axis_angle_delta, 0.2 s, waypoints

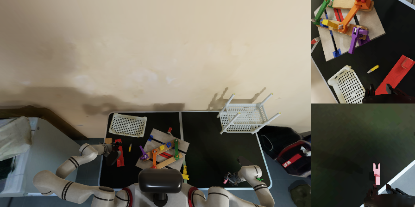R 122 -460 82, -1 0 -100, -63 -78 0, 26. L 322 268 151, 32 -30 -90, -64 63 -44, 34. Camera -12 21 1329, 50 0 -87, 0 -100 0

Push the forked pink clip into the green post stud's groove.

right position: -0.2 -0.1 -0.6; rotation: 0.20 -0.34 -0.92 0.8; gripper: 2.6
left position: 0.0 0.0 0.0; gripper: 3.4
